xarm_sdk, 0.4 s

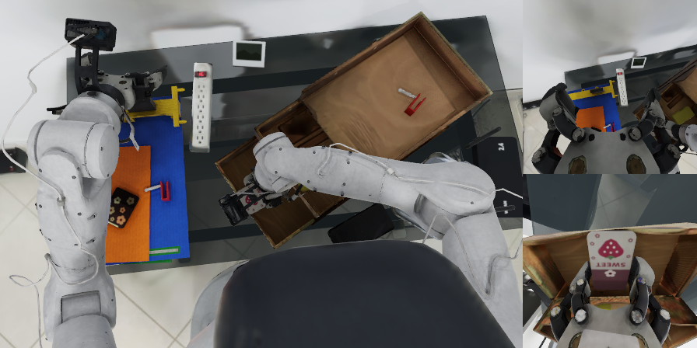R 346 9 49, -8 17 -98, 90 43 0, 69. L 556 230 366, 79 -15 -59, -19 -98 0, 120. Camera 185 28 1056, 20 -2 -98, -11 -99 0
right.set_servo_cartesian([346.2, 8.8, 49.1, -179.9, -10.8, 115.2])
right.set_gripper_position(486)
left.set_servo_cartesian([555.7, 229.7, 366.3, -179.8, -53.9, -11.2])
left.set_gripper_position(850)

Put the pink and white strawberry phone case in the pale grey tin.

right.set_servo_cartesian([338.8, 21.1, 94.0, -180.1, -10.6, 115.7])
right.set_gripper_position(200)
